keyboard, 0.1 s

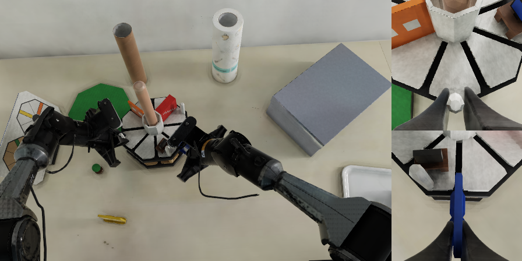R -19 740 251, -36 89 29, 62 -1 78, 6. L -209 743 291, 44 86 25, 48 1 -88, 13. Camera 865, -1 92 39, 100 2 0

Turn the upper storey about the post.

R> a2 w2 x2 L> x13
